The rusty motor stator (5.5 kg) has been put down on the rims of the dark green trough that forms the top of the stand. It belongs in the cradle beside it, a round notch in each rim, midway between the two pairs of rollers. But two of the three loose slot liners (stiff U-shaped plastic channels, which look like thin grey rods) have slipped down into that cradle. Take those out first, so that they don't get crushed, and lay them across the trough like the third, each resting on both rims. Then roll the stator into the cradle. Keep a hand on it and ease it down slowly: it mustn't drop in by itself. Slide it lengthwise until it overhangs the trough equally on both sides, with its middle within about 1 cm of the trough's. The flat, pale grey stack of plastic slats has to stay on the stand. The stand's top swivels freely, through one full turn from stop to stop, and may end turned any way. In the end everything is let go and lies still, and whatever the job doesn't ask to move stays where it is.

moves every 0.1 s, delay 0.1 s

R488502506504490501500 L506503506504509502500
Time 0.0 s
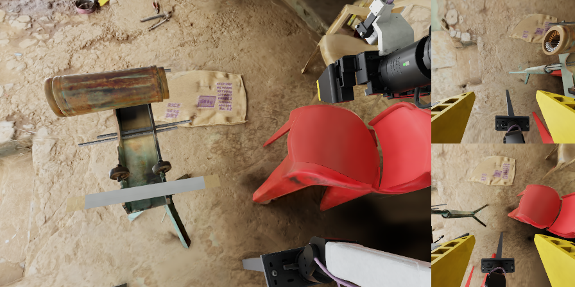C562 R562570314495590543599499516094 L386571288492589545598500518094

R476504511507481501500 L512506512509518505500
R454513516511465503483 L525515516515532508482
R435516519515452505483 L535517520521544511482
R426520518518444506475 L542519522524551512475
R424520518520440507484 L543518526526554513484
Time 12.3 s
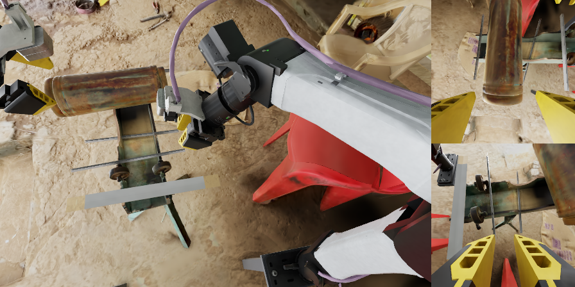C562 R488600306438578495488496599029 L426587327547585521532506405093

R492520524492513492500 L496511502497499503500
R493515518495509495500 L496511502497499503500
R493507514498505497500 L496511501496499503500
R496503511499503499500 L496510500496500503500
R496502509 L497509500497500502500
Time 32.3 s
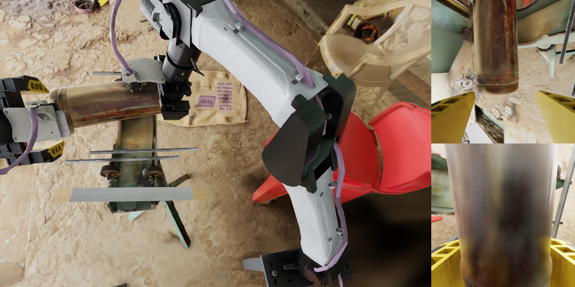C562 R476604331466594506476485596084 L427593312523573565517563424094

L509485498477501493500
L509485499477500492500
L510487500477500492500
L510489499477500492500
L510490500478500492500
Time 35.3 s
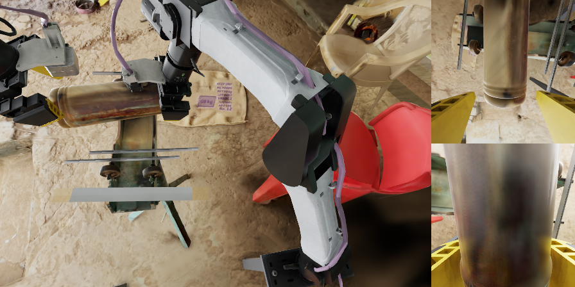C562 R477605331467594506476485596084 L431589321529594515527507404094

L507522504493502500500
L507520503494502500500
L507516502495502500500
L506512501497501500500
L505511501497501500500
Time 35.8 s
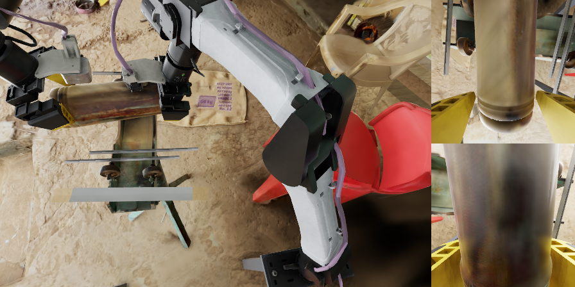C562 R477605331467594506476485596084 L432596322529595508525501403094

L504510501497501500500
L504510501496501500500
L504510500496501500500
L504508500497501500500
L504505499
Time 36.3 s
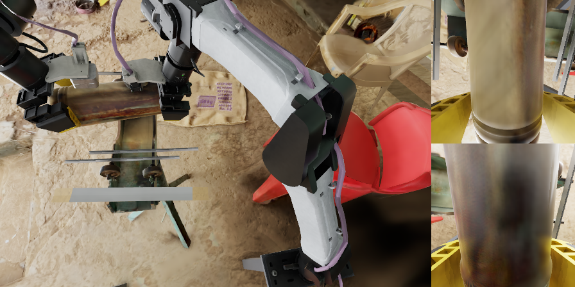C562 R477605331466594506476485596084 L434601323529596504524497403094

L503504499498501500500
L503504499
L502504499
L502503499
L502501499
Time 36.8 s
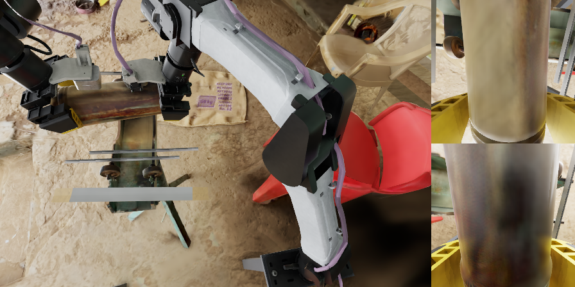C562 R477605331466594506476485596084 L434602323529596503523496403094

L502501499499500500460
L502501499499500500460
L501500500499500500460
L501500500499500500460
L501500500500500500460
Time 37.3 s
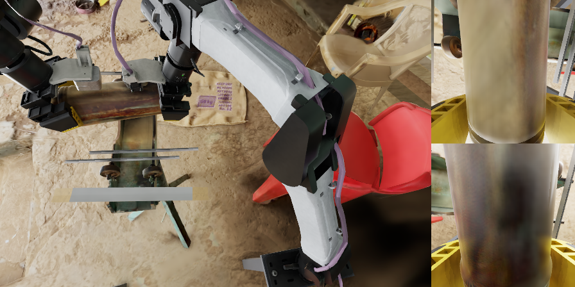C562 R477604331467594506477486596084 L434602323529596502523495403084

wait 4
R499492501502500502490 L501494501502500500490
R498484503504500504490 L500488502504500499490
R498479503505500505490 L500485502505500499490
R497474504506500506490 L500481502506500499490
R497474504506500506490 L500481502507500499490
R497473504506500506490 L500481502507499499490
R497474504506500506490 L500481502506500499490
R497474504506500506490 L500482502506500499490
R497474504506500506490 L500481502507499499490
R497474504506500506490 L500481502507500499490
R497474504506500506490 L500482502506500499490
R497475504505500506490 L500482502506500499490
R497475504505500506490 L500482502506500499490
R497475504506500506490 L500482502506500499490
R497476504505500506490 L500483502506500499490
R497477504505500506490 L500483502506500499490
R497478504505500505490 L500483502506500499490
R497479504505500505490 L500483502506500499490
R498482503504500504490 L500485502505500499490
R498484503503500504490 L500488502504500499490
R498487502503500503490 L501490502503500499490
R498490502502500502490 L501492501
R499493501 L501494501502500500490
R499495501501500501490 L501496501
R499495501 L501496501
R499495501 L500495501
R499495501 L500495501
R499495501 L501495501
R499495501 L500496501
R499495501 L500496501
R499495501 L501496501
R499495501 L501496501
R499495501 L500496501
R499495501 L501496501
R499495501 L501496501
R499495501 L501496501
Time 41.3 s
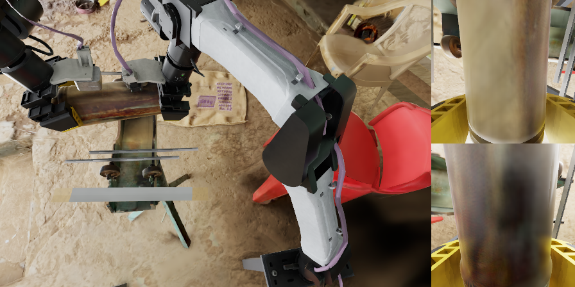C562 R477604331467594506477486596084 L434602323528596503523496403084

R499496501 L501496501
R499496501 L501496501
R499493501501500502490 L501494501
R499491501502500503490 L501493500
R500491500502500503490 L502492499502500498490
R501491499502500503490 L503492498503500498490
R502491497502501504490 L504492497503501499490
R503491495502501504490 L505493497
R503492493502502504490 L505493496502502499490
R504492492501502504490 L506494495502502498490
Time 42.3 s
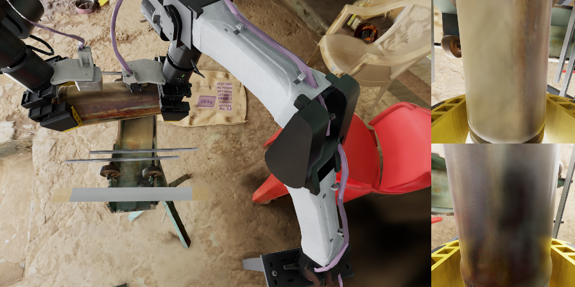C562 R477605331466594507477484596084 L434602323526596503523497403084

R505493490501503503490 L507496494501503498490
R506493488500503503490 L508497493500504498490
R507494487499504502490 L509499492499504498490
R508495485498504502490 L509500491498504498490
R507495486498503502490 L509500491498503497490
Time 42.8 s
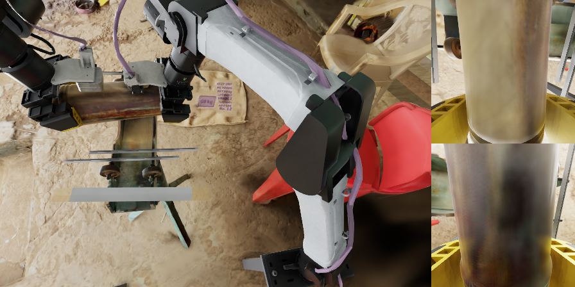C562 R477605330464593510480482596084 L434601323525597505521500402084

R507495487498503501490 L508500491498503497490
R506495488498502501490 L508500491497502497490
R505495489 L507500492498502497490
R505495489 L507500492497502497490
R505495489 L507500492497502497490
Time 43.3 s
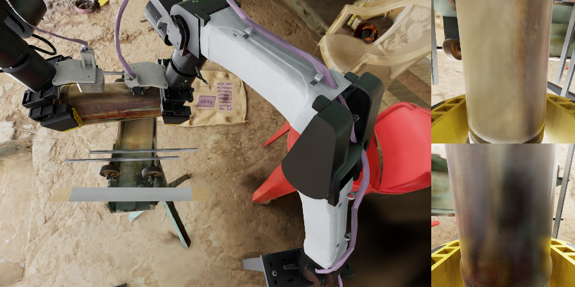C562 R477605330464592511482481597084 L435601323524597505519500402084

R505495490 L507500492497501497490
R503495493 L506500493498501496490
R502495496 L505500495499500496490
R502493498 L505499497500500496490
R502493498 L505499498500500496490
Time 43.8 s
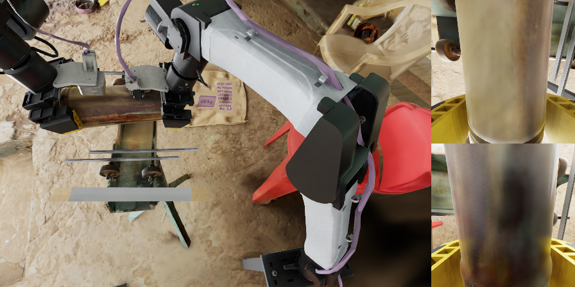C562 R478605327465593510483484597084 L435602321524597503518498402084

R502493498 L505498498500500496490
R501493499 L505498498500500496490
R501494499 L505498498500500497490
R500493500 L505498499500500497490
R500493500 L505497499500500497490
R500493500 L504498499500500497490
R500493500 L504497499500500497490
R500493499 L504497499500500497490
R500494498 L505498499500501497490
R502495498500501502490 L505500499500501497490
R502495497 L506500499500502497490
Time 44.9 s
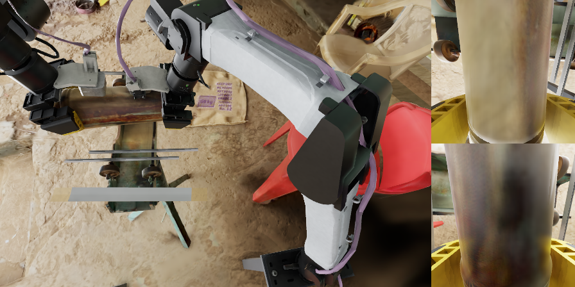C562 R479605327465593509483484597084 L436602321524597502517498402084

R502495496500502502490 L506501499500503497490
R502495495501503502490 L507501499500503497490
R503495495501504503490 L507502499500504497490
R502495495501504503490 L507503499500504497490
R502494497502503502490 L507503500501504497490
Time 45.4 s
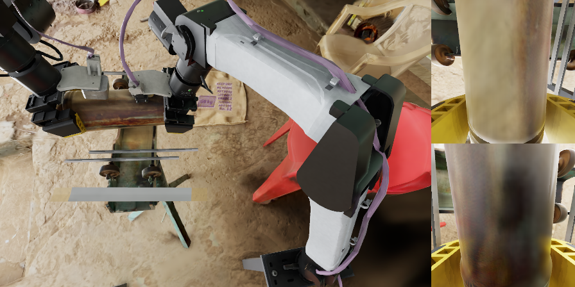C562 R480606324465593509486486598084 L437603319524597500515496401084

R500494499502503502490 L506504501501504497490
R500493499503503503490 L506504502502503497490
R500492500503502503490 L506504502502503498490
R500491501504502503490 L507504502503502498490
R500490502504501503490 L506503502503502498490
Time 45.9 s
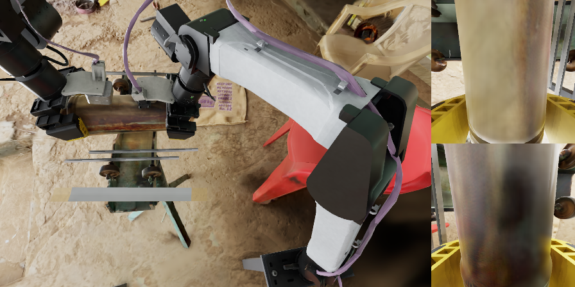C562 R482608321467594508489488599084 L439605318525597497511494401084

R499489502504501504490 L505502501503501498490
R498487502504500505490 L504501501503501498490
R498487502504500505490 L504500500503500498490
R497486502504499506490 L504499500503500498490
R496486503504499506490 L504499500503500498490
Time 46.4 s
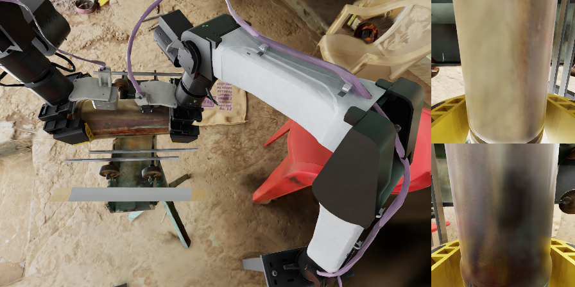C562 R484609320469595509490488599084 L441608317525597497510494401084

R496487503504499506490 L504500501503500498490
R496487503504499506490 L504501501503500498490
R496488503504499506490 L504502502503500499490
R496488503504499506490 L504502502503500499490
R494488504504499506490 L503502503503500499490
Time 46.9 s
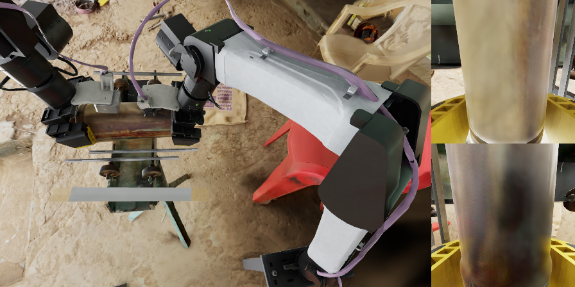C562 R485610319469595509490488599084 L442609316525597497510494401084

R493488504504499506490 L502503503503500499490
R493488504504499506490 L501502504503500499490
R493488504504499506490 L501502503503500499490
R494490504503499505490 L501503503
R495494503502499504490 L501505502501500499490
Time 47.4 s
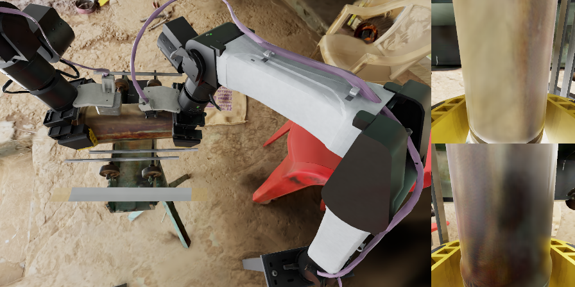C562 R485611318469595509490487599084 L442610316526597498510495401084

R495496502501499504490 L501506502
R495498501500499503490 L501508501499501500490
R496500501 L501510500
R497502500499499502490 L500512500498500500490
R497504500 L500514500497500501490
R498506499498499501490 L500516499496500501490
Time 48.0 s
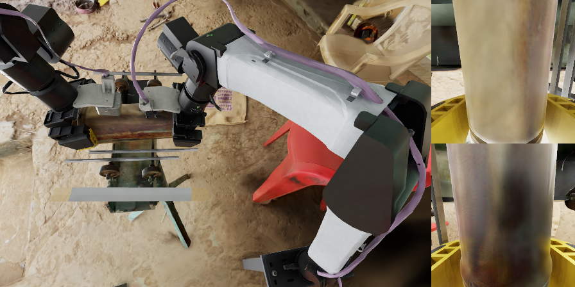C562 R485611319469594510490486599084 L442610316526597498510495401084

R498507498 L500517499496500501490
R498508498497499500490 L499519498495500501490
R498506499498499501490 L499515499496500501490
R497503500 L499512500497500501490
R497503500 L499512500
R497503500 L499513500
R497502500 L499513500
R497502500 L499513500
R497503500 L499512500
R497503500 L499513500
R497503500 L499512500
R497503500 L499512500
R497503500 L499512500
R497503500 L499511500
R497503500 L499510500
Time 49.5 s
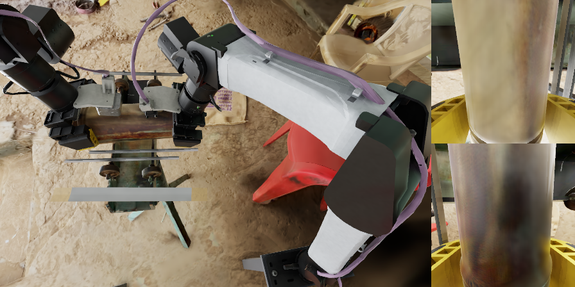C562 R485611319468594511490486598084 L442610316526597498510496401084

R497503500 L499510499
R497503499 L499509499
R497504499 L499508499
R497504499 L499507499
R498504499 L499506499
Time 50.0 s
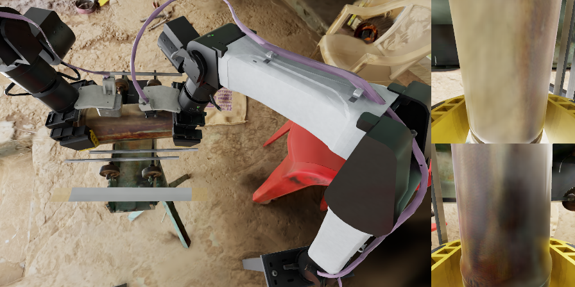C562 R485610319468594511490485598084 L442611316526597498510495401084

R498504499 L499506499
R497504498 L499506499
R497504498 L499506499
R497504498 L499505499
R498504499 L499505499
R497503498 L500505499
R497503498 L500505499
R497503498 L499505499
R498503499 L499505499
R498503499 L499505499
R498503499 L499505499
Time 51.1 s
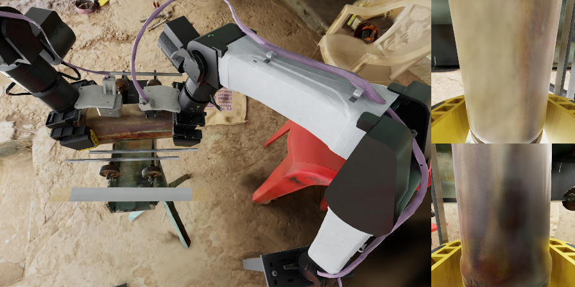C562 R485610319468594511490485598084 L442611316526596498510495401084

R497503499 L499505499
R497504499 L499504499
R500506498498499499490 L500503499
R502509497498500497490 L501502500499500500490
R502508498498500498514 L501500500500500500514
R502506499499500498511 L501498501501500500510
R502504500499500499510 L501497501501500500510
R515532501498501488500 L500500496
R526577501491504474500 L499501496
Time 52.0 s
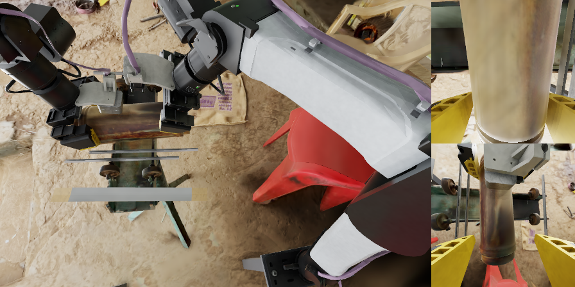C562 R477583319440577520492469595094 L443610318527596500510497401093

R532609501485506465500 L498502496
R534616502484506462500 L498502496
R534617502485506462500 L499502496
R534617502485506462500 L499502496
R534617502485506462500 L499502496
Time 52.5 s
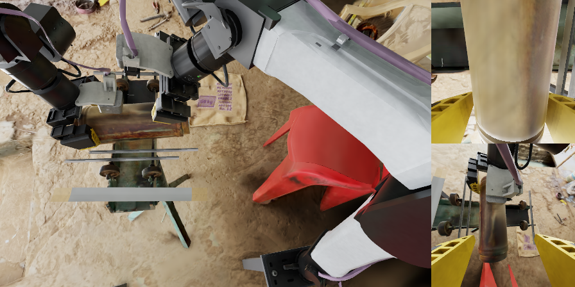C562 R476582319438576520493469595094 L443610318527596500510497401093

R535613502486506463500 L499502496
R534600502488506466500 L499502496
R530579502492505471500 L499502496
R527548504497504479500 L497496495500500500500
R524522505501504486500 L494491495502499500500
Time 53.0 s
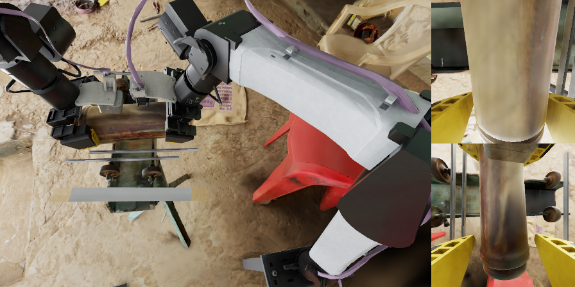C562 R481602317455589510490483598094 L443610318527596500510497401093

R524496504506504493500 L491478493506498499500
R526480502508505498500 L489466491509498499500
R532467498511506501500 L484456488512497499500
R535458494512506503500 L481454486512496499500
R535457491512506503500 L481456481512495499500
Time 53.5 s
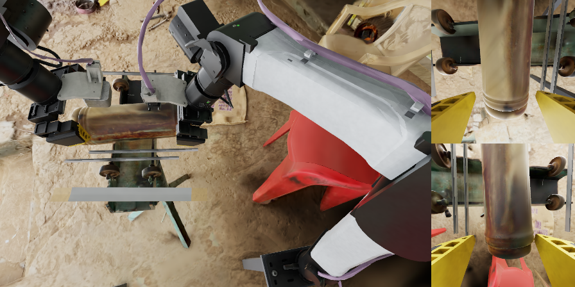C562 R489596314455588516492478597094 L440596315529595514512511401093

R535462491512506503500 L481460478511495499500
R530477493509506501500 L485472479507496500500
R525488496507506499500 L488481484505497500500
R516498502505505497500 L492495490
R511504507503505496500 L494505494497498501500
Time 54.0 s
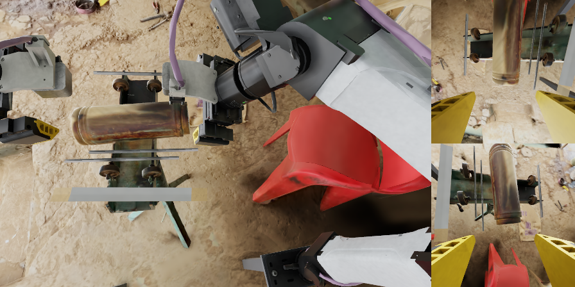C562 R497583308449582526497468595094 L435581309530591529516525405093

R509506509502505495500 L495507497497499501500
R509506509502505495500 L495507497497499501500
R508506509502505495500 L495507497497499501500
R508506509503505496500 L495507497497499501500
R507505509503504496500 L496505498
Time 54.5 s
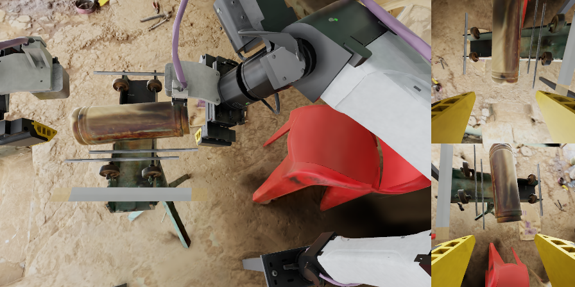C562 R498584308450583526497468595094 L435582309530591528517524404093

R505504507502503497500 L497503498
R502501505 L499502499
R500500503 L499502500
R499500502 L499502500
R498500501 L499502500
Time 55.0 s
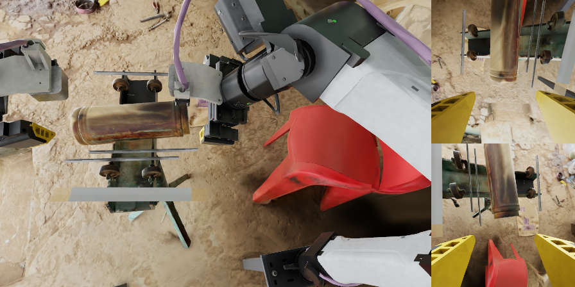C562 R499585310454584529499466594094 L434583308529592527517523404093

R498500501
R498500501
R498500500
hold
hold
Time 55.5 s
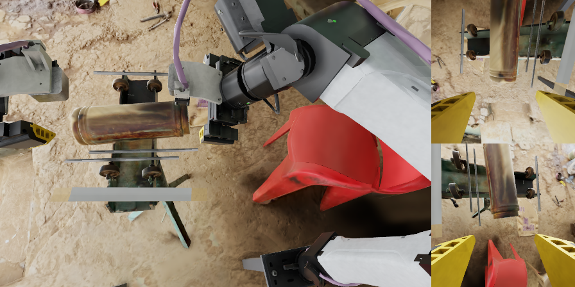C562 R499585310454583530499466594094 L434583308529592527517523404093

hold
hold
hold
hold
hold
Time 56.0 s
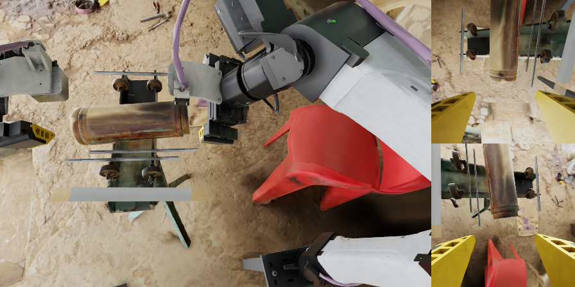C562 R499585310454583530499466594094 L434583308529592527517523404093

hold
hold
hold
hold
hold
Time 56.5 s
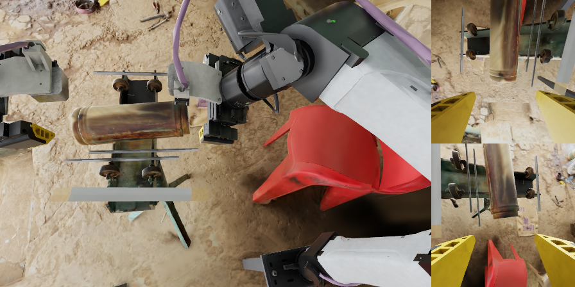C562 R499585310454583530499466594094 L434583308529592527517523404093

hold
hold
hold
hold
hold
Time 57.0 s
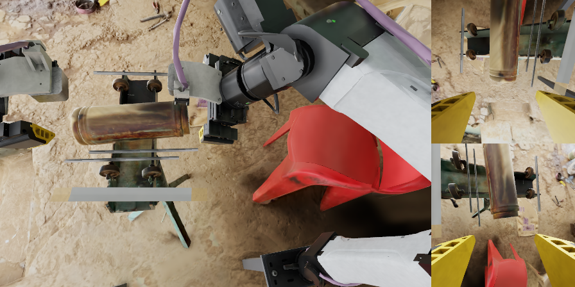C562 R499585310454583530499466594094 L434583308529592527517523404093

done
